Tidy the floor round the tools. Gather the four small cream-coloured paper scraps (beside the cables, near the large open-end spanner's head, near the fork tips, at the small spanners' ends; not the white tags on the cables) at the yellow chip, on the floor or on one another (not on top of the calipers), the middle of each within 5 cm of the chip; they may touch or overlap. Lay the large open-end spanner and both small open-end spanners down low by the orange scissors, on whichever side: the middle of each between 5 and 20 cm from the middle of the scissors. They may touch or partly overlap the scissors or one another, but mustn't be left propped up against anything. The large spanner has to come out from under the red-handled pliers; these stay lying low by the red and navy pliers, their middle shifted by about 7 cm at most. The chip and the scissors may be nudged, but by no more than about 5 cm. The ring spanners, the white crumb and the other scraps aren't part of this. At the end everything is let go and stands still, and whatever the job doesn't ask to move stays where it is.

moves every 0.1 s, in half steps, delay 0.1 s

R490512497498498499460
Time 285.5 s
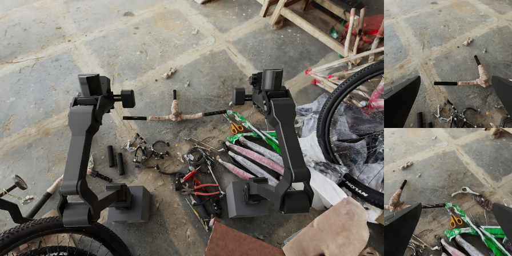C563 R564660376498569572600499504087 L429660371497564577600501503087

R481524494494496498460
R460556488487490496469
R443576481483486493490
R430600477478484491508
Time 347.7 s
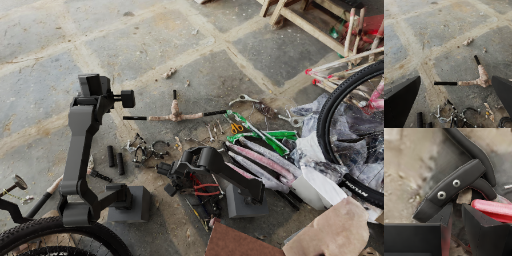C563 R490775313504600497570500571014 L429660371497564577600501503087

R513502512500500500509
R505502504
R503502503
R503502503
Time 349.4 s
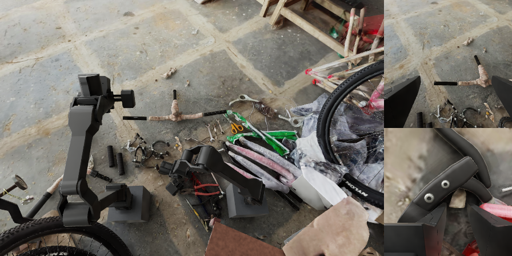C563 R492777314503600497570500572026 L429660371497564577600501503087

hold
R499500502500500500495
R500500500500500500495
R498500499500500500495
R500500500500500500495
R500500500500500500495
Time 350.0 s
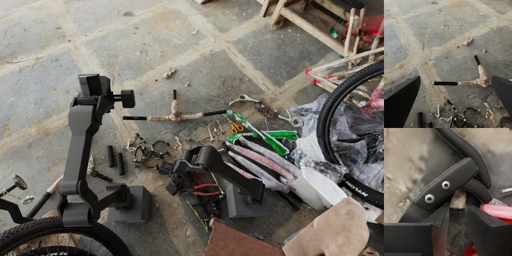C563 R491777314503600497570500572019 L429660371497564577600501503087

R502500501500500500495
R500500500500500500495
R502500501498500499495
R500500500500500500508
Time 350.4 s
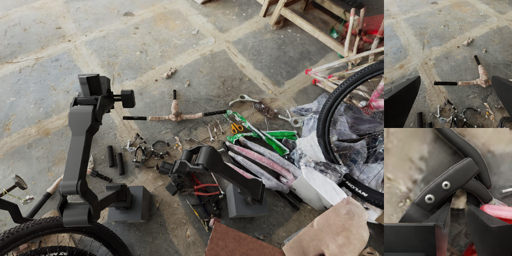C563 R491777314503600497570500572016 L429660371497564577600501503087

hold
hold
hold
hold
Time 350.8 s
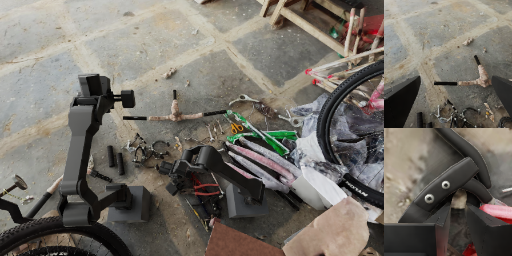C563 R491777314503600497570500572016 L429660371497564577600501503087

R502498494
R504498487
R506498479
R506498479
R503490489
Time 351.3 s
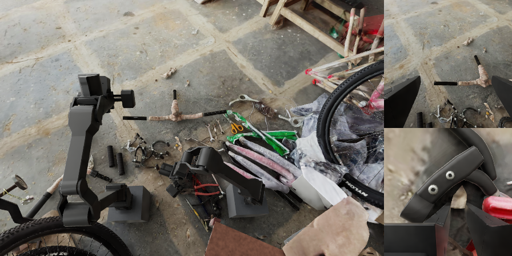C563 R492777311504600497570500572016 L429660371497564577600501503087

R501484496
R500472500
R502464501
R498466514500508500500
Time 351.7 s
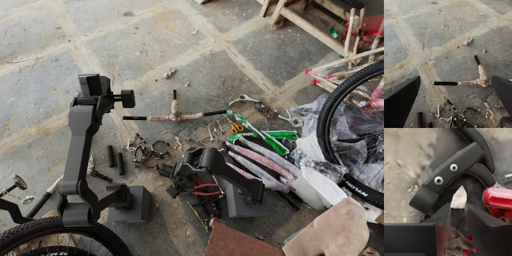C563 R493773310503600497570500572016 L429660371497564577600501503087

R494470527500516500500
R483482564499534502500
R474490593499550502500
R470496614499560502500
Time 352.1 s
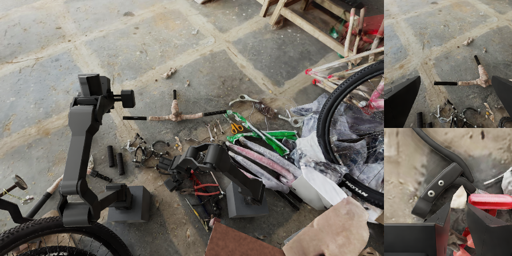C563 R491768319502600496580500560016 L429660371497564577600501503087

R470496614498562501500
R469496616498562501500
R469496616499562502500
R474500601500556500500
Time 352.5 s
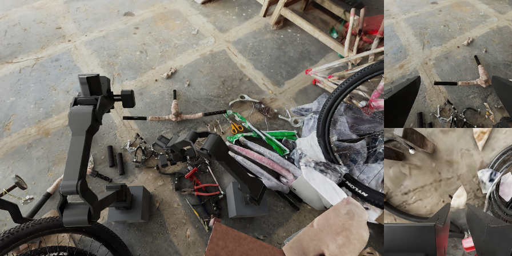C563 R485768341501600495598500521016 L429660371497564577600501503087

R476504587500550500500
R484520552498530499500
R493534525500512500500
R498540506
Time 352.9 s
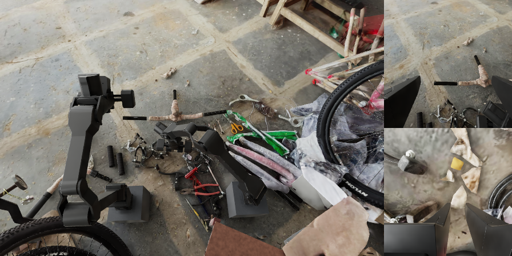C563 R481771355500600495600500492016 L429660371497564577600501503087

R498538501
R497520503
R499506502
hold
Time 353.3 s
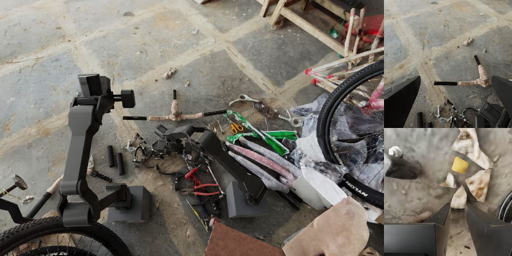C563 R481777355500600495600500492016 L429660371497564577600501503087

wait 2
R500498500500500500514
R500498500499500502511
R500500500500500500505
hold
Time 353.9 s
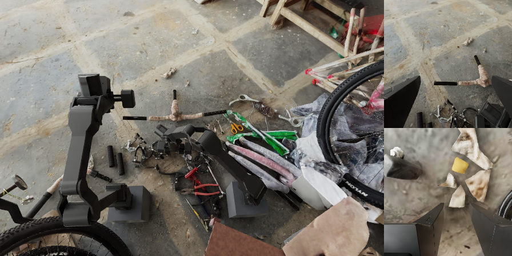C563 R481777355500600496600500492027 L429660371497564577600501503087

hold
hold
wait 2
R502490499
R500476500
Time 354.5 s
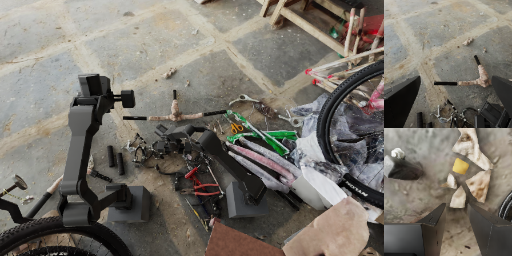C563 R481777355500600495600500492026 L429660371497564577600501503087

R501446496500500500514
R503422489500498500514
R509406478500500500506
R509402469
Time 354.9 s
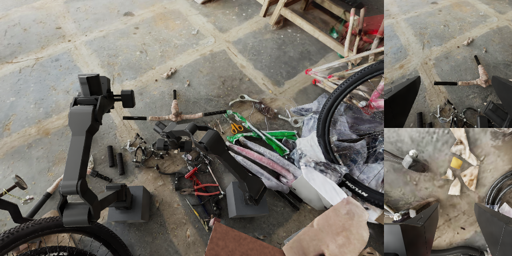C563 R482765354500600495600500493041 L429660371497564577600501503087

R508420473
R506438479
R503474489
R502498494
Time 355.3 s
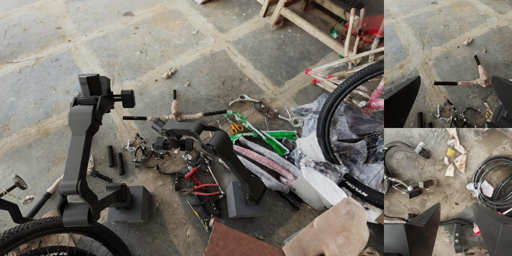C563 R483750349500600496600500492039 L429660371497564577600501503087

R501506498
hold
hold
hold
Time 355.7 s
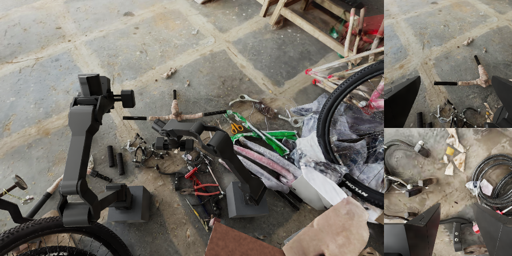C563 R483751349500600496600500492039 L429660371497564577600501503087

hold
hold
hold
hold
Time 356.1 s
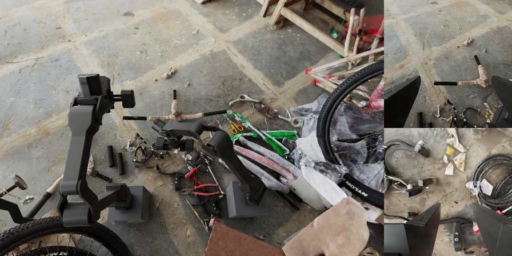C563 R483751349500600496600500492039 L429660371497564577600501503087

hold
hold
hold
hold
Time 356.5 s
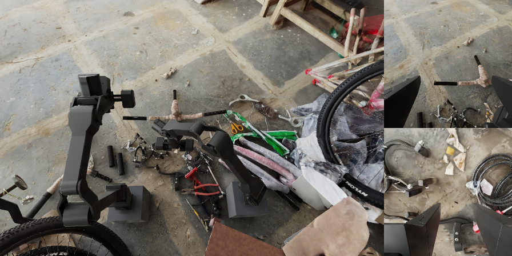C563 R483751349500600496600500492039 L429660371497564577600501503087

hold
hold
hold
hold
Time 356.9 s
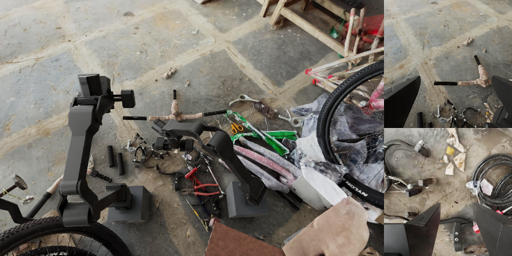C563 R483751349500600496600500492039 L429660371497564577600501503087

done
